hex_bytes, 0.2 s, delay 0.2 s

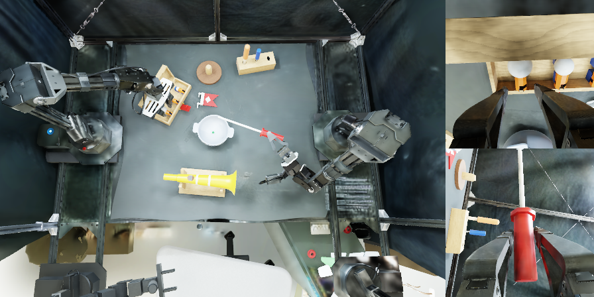R 164 891 239, -67 -11 74, -13 -96 -25, 21. L -208 1007 368, 7 100 -5, 46 2 89, 31. Camera 1058, 1 98 21, 100 -1 0

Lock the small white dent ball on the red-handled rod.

800800800800800800FFF80792E7FD80A84D7F36F7
